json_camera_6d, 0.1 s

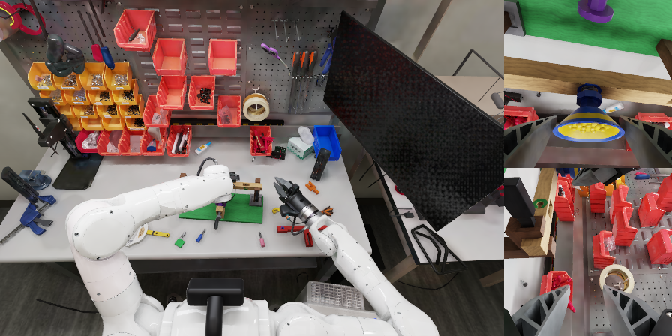R 102 53 1017, -62 -63 47, 6 -64 -77, 31. L -128 35 1036, -10 -3 99, -99 8 -10, 58. Camera 1046, 3 -62 -78
{"right": {"position": [0.102, 0.053, 1.017], "rotation": [-0.785, 0.444, -0.433, 0.062, -0.639, -0.767], "gripper": 0.031}, "left": {"position": [-0.128, 0.035, 1.036], "rotation": [0.078, 0.996, 0.041, -0.992, 0.082, -0.100], "gripper": 0.058}}

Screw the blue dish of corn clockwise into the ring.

{"right": {"position": [0.102, 0.053, 1.017], "rotation": [-0.785, 0.443, -0.432, 0.062, -0.638, -0.767], "gripper": 0.031}, "left": {"position": [-0.129, 0.036, 1.035], "rotation": [-0.054, 0.998, 0.034, -0.998, -0.055, 0.008], "gripper": 0.055}}
